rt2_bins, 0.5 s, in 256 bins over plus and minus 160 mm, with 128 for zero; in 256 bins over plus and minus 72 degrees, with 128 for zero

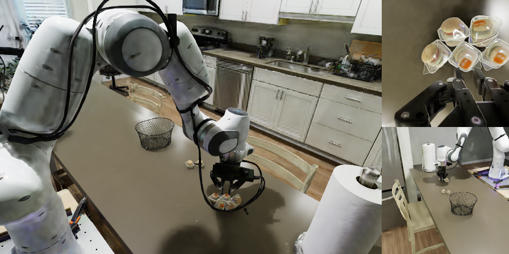R 560 -134 23, -1 -1 -100, -58 81 0, 22. Camera -17 -489 663, 63 61 -48, 71 -70 4

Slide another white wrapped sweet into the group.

0 128 128 128 128 128 128 191
